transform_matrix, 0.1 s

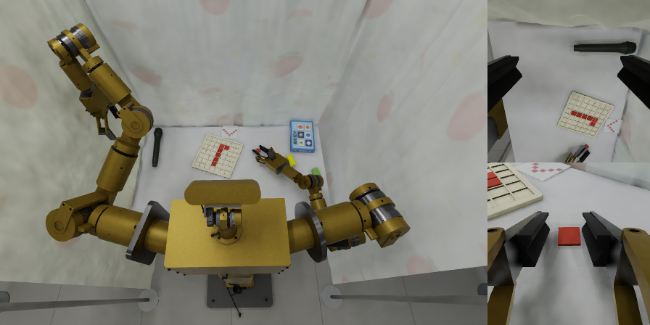R 506 -120 27, 73 50 -47, 56 -83 -1, 35. L 404 467 392, 0 3 -100, 100 2 0, 91. Camera -200 -48 1248, 46 0 -89, -1 -100 -1
right matrix: 0.393 0.565 0.726 0.506 0.263 -0.825 0.500 -0.120 0.881 -0.005 -0.473 0.027; gripper: 0.035
left matrix: -0.024 1.000 -0.003 0.404 0.999 0.024 0.030 0.467 0.030 -0.002 -1.000 0.392; gripper: 0.091

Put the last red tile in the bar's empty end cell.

right matrix: 0.395 0.551 0.735 0.503 0.261 -0.835 0.485 -0.129 0.881 0.001 -0.474 0.025; gripper: 0.036
left matrix: -0.023 1.000 -0.003 0.405 0.999 0.023 0.031 0.468 0.031 -0.002 -1.000 0.392
